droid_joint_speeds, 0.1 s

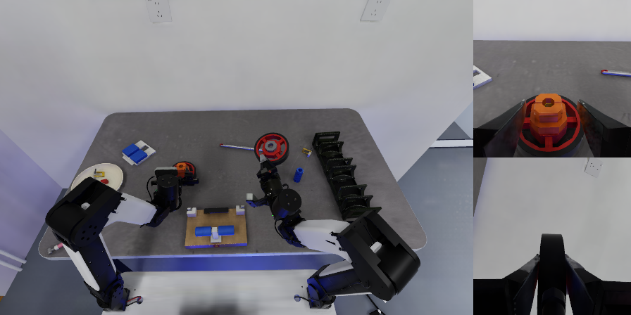R joints 35 79 19 71 20 -114, 347 -145 242, 96 23 16, -22 29 93, 24. L joints -29 103 34 52 -28 -9, 417 161 102, 96 1 -28, 1 -100 1, 55. Camera -126 -53 815, 64 -1 -76, -1 -100 0

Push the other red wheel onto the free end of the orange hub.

[0.01, 0.16, 0.17, -0.01, -0.04, -0.36, 1.00, -0.10, -0.35, 0.15, -0.53, 0.08, -0.15, 0.36]
